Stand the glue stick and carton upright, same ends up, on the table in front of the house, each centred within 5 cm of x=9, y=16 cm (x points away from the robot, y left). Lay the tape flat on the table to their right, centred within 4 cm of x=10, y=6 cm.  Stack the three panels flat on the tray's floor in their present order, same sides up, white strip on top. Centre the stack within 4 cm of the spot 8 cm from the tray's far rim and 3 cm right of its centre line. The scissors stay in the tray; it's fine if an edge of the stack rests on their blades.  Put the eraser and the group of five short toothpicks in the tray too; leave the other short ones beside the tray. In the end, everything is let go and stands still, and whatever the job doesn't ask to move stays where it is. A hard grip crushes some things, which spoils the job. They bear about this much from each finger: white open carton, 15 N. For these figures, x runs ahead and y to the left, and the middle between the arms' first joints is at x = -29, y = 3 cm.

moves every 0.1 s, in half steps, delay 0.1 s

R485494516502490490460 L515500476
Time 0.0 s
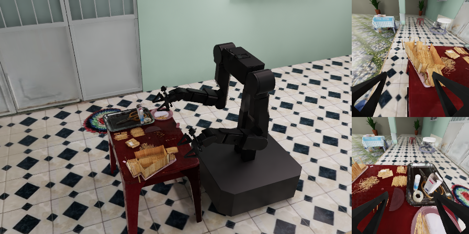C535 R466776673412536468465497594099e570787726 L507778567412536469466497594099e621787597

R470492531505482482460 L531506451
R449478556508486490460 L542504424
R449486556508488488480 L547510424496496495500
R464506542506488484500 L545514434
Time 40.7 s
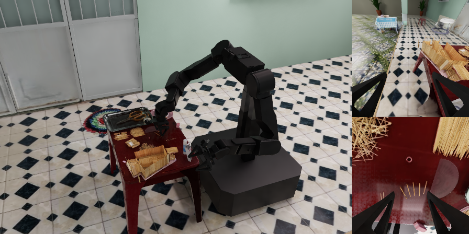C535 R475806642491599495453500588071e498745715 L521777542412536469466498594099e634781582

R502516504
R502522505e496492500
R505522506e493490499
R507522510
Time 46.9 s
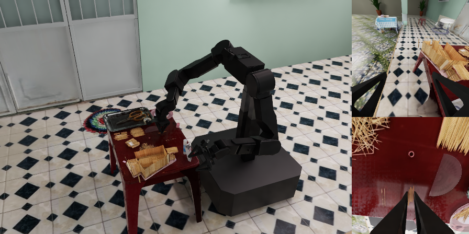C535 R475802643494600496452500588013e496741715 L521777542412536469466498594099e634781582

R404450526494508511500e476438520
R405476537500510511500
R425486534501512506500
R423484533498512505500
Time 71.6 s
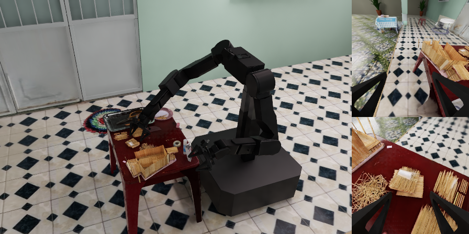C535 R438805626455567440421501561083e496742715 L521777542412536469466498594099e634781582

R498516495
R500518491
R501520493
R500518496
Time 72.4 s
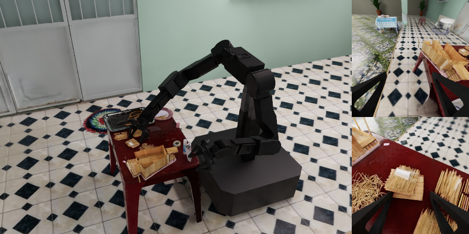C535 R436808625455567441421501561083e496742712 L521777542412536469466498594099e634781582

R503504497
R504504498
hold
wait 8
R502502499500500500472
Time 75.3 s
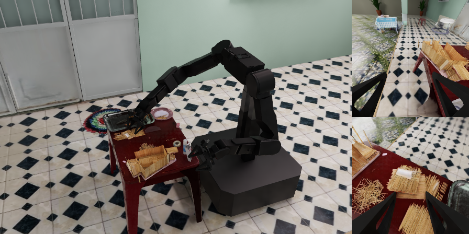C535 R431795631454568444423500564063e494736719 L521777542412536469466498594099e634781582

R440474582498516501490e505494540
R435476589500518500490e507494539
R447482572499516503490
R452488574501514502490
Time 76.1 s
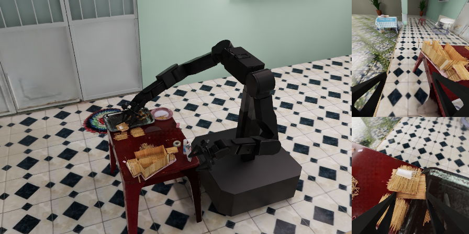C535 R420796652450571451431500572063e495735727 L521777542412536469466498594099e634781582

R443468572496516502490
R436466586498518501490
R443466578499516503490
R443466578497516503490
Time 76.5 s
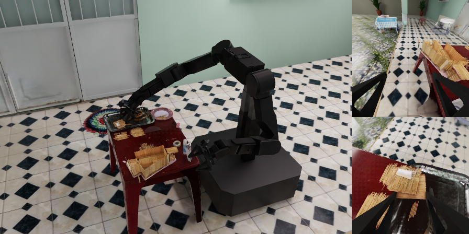C535 R414797661448573455435500576063e495733728 L521777542412536469466498594099e634781582

R443470578499516503490
R434466591499520503490
R446464570497516503490
R456482573497516503490
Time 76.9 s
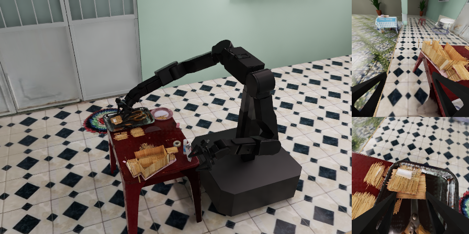C535 R408797671446574460440500580063e494731729 L521777542412536469466498594099e634781582

R465498573496514502490
R465506577498516501490
R472494554498514501490
R484498533498508501490
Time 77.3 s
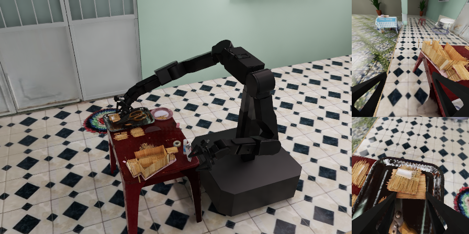C535 R404800682444574463445499583063e494731729 L521777542412536469466498594099e634781582

R492502517495504504490
R495508518497506503490e507514506
R501514513e509516505
R500506504496504500490
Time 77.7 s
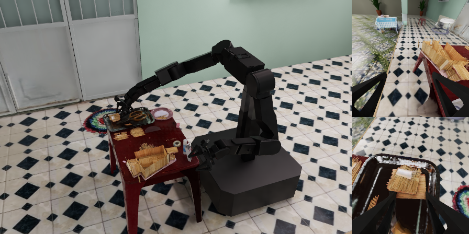C535 R404803685442574464446499584063e495732730 L521777542412536469466498594099e634781582

R494494501
R491490500
R493496503
R495500504
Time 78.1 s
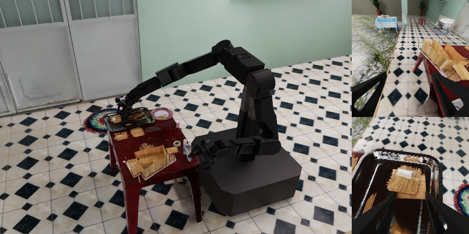C535 R405805685443574464447500585063e495734729 L521777542412536469466498594099e634781582

R497502503
R495496502
R496496502
R496496502
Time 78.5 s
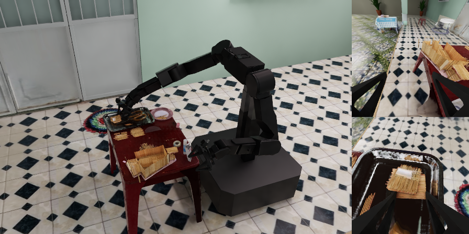C535 R405806685442573464447500585063e496734729 L521777542412536469466498594099e634781582

R496494502
R496494500
R496494500
R496494500
R496494500
R495494502
R496494502
R496494502
R496494500
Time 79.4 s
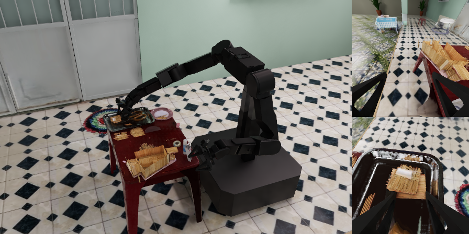C535 R405806685442573464447500585063e496735729 L521777542412536469466498594099e634781582

R496494500
R496494502498500501514
R496494502498500501510
R495494502498500501507
R495494502
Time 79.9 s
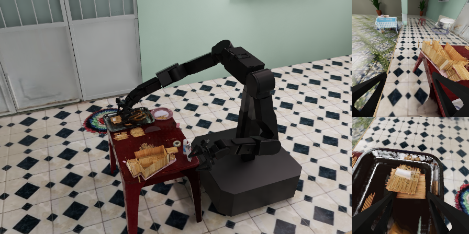C535 R405807685442573464447500585072e496735729 L521777542412536469466498594099e634781582

R495492502
R495490498
R495490498
R495490498
R495490498
R495490498
R495490498
R495490498
R495490498
R495490498
R495490498
R495490498
R497492497
R497496499
R497496499
R498496501
R498496501
R497496499
R497494499
R498496501
R497496499
R496496502
R498496501
R504468505
R510440507
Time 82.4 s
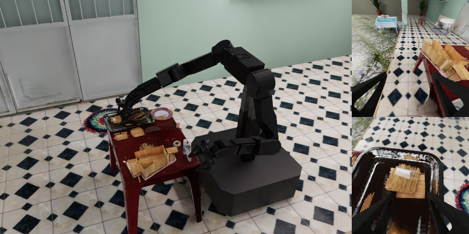C535 R405807686443574464448500585072e496734731 L521777542412536469466498594099e634781582

R537416503499490503500
R560418512503488501500
R578450498504480498500
R582476474503474497500
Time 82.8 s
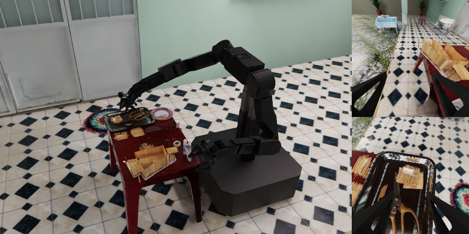C535 R412794687445575464444498583072e500732743 L521777542412536469466498594099e634781582

R582492472505476496500
R561496484504484498500
R560500501507486497500e523502536
R568502504509484496500
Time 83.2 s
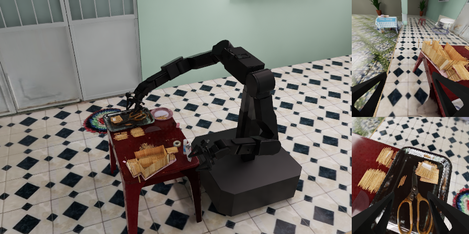C535 R426792680452577458433498574072e504732750 L521777542412536469466498594099e634781582

R576498494505480498500
R554492498505484498500
R555492499508486499500
R567498498509482496500
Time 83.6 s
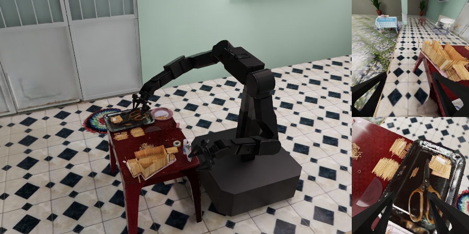C535 R437792677458580456425498567072e507732755 L521777542412536469466498594099e634781582

R583504493509478496500
R560504501507484497500
R563504498507484497500
R570502499509482496500
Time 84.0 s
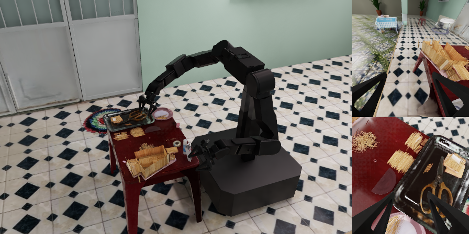C535 R449792674465582455418497557072e509731757 L521777542412536469466498594099e634781582

R583504495511478495500
R562504501507486497500
R561502499507486497500e514502516
R571504501509482496500
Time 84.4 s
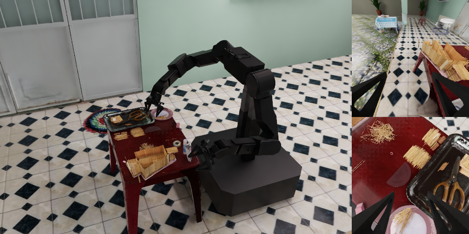C535 R461792671473585455412496547072e510731759 L521777542412536469466498594099e634781582

R579500495506480495500
R553494500505486498500
R557498500507484497500
R571504501511482495500
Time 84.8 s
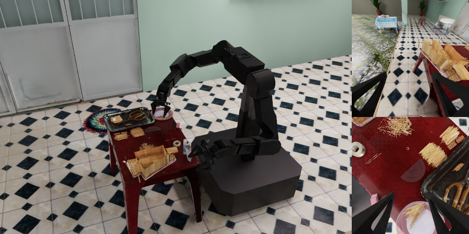C535 R473792668480587456407497538072e511732760 L521777542412536469466498594099e634781582

R583504493509478496500
R563502498507484497500
R563506498507484497500
R573508496509480496500
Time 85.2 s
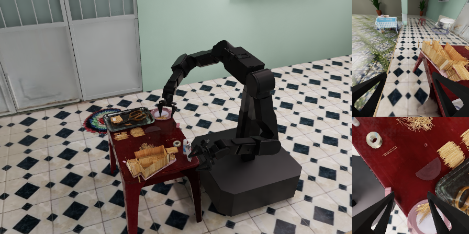C535 R484792666486590458404498527072e511732760 L521777542412536469466498594099e634781582

R582510491507478492500
R560508492505484496500e506514499
R543518494503490497500e509520496
R538524492500494496500
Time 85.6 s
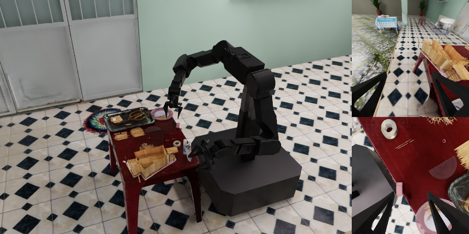C535 R495794666492592462401499517072e512734760 L521777542412536469466498594099e634781582

R530522493499494498500
R526520495
R527520497
R524516496501496497500
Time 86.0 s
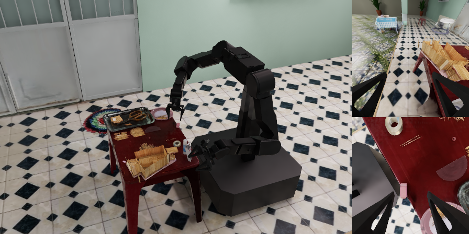C535 R498797665493592462401499515072e513736759 L521777542412536469466498594099e634781582

R519514498
R515516500
R516520502
R516524502
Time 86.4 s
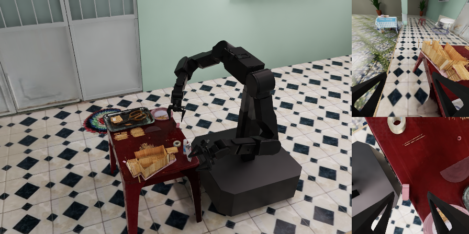C535 R500799664493592462401499514072e513738759 L521777542412536469466498594099e634781582

R513520501
R510516502
R507512506
R506510504
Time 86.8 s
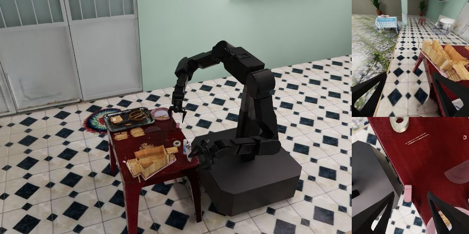C535 R501801664494592461401499513072e513738758 L521777542412536469466498594099e634781582

R506510504
R506510504
R506510504
R506510504
R503508503
R503506503
R503504501
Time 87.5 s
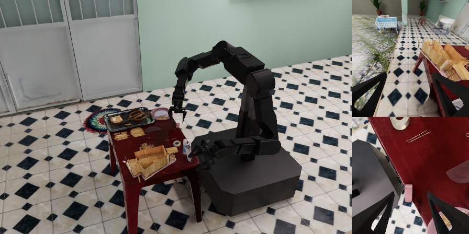C535 R501802664495592462401499513072e513739758 L521777542412536469466498594099e634781582

hold
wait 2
R503510501502500499480
R503518503502502499480
R503520503499502498489
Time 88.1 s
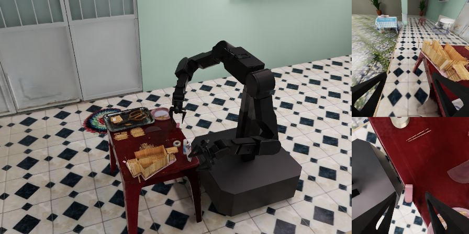C535 R502803664495593462401499513057e514739758 L521777542412536469466498594099e634781582

R504516505
R500512504
R499512503
R499514503
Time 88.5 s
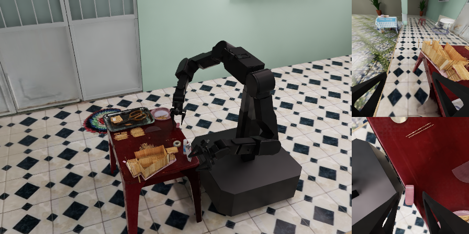C535 R502806665495592462401500514050e514740758 L521777542412536469466498594099e634781582

R503514501
R503508501
hold
hold
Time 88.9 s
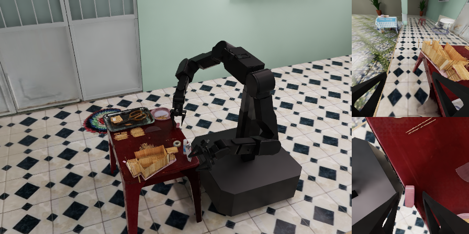C535 R502808665495592462401500514050e515741758 L521777542412536469466498594099e634781582

hold
R500498500500500500461
R500498500500500500461
R500500500500500500475
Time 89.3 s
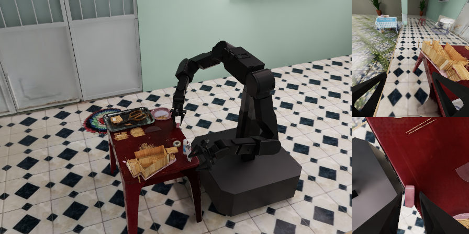C535 R502808665495592462401500514028e515741758 L521777542412536469466498594099e634781582

R500500500500500500494
R498500501500502500494
R500498500500500500494
R500500500500500500504
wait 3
R495472498
R492446497
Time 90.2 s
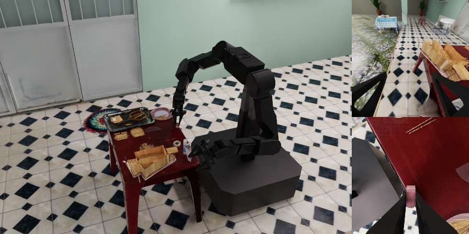C535 R502808665495593463401500514018e514740758 L521777542412536469466498594099e634781582

R472416495498502501500
R447392489495504504500
R419420501497512508500
R415458510496518506500
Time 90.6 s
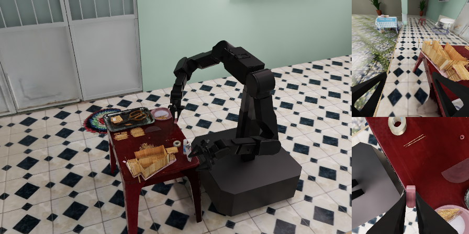C535 R498796663496593463401501516018e512737757 L521777542412536469466498594099e634781582

R415484516501520502500
R436492518503516501500
R430484510499514503500e497498497
R426486507498516501500
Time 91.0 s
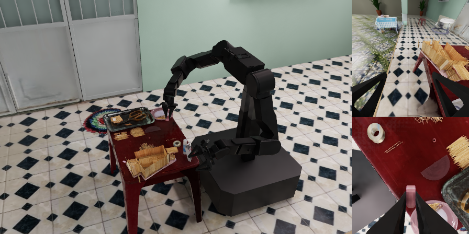C535 R486794665491593464403500525018e510735756 L521777542412536469466498594099e634781582

R412490505498522501500
R443492500498512501500
R438486499496512502500
R428486502498516501500
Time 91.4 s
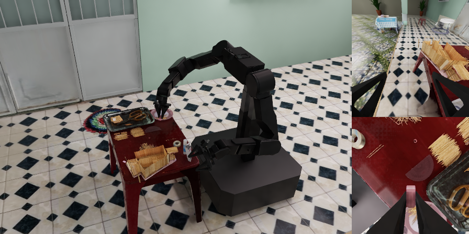C535 R474794666488593466406500533018e508735754 L521777542412536469466498594099e634781582

R410486501496520502500
R437482498496514502500
R440488503498514501500
R430488501496514502500
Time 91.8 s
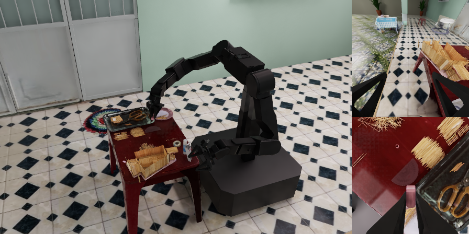C535 R462795667484593467409499542018e506735751 L521777542412536469466498594099e634781582

R412484500496518502500
R436482500496514500500
R437484502496514500500
R429488504496516502500
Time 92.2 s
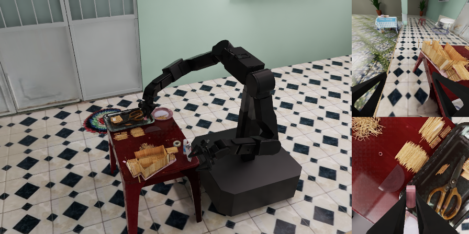C535 R451795668482593469413499549018e503735746 L521777542412536469466498594099e634781582

R412484500496520502500e479500459
R438482499496514502500e488500473
R443500504498514501500
R441514511498514501500
